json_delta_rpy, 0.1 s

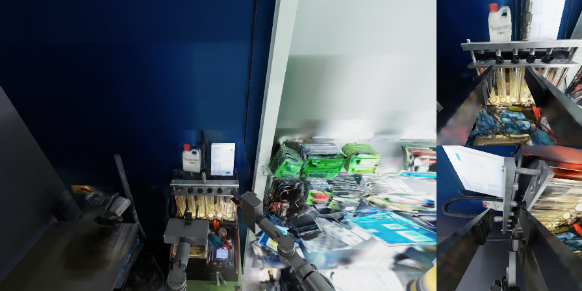R 664 -62 344, 82 56 -10, -5 -10 -99, 37. L 620 129 316, 99 -4 -10, -4 -100 -3, 40. Base. Camera 55 -1 1031, 83 1 -55, 0 -100 -1

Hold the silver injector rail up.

{"right": {"position": {"x": 2.2, "y": 11.7, "z": 2.7}, "rotation": {"roll": 2.6, "pitch": -0.4, "yaw": -1.3}}, "left": {"position": {"x": 1.7, "y": -5.7, "z": -3.6}, "rotation": {"roll": -0.6, "pitch": -1.5, "yaw": 1.3}, "grip": 0.43}}
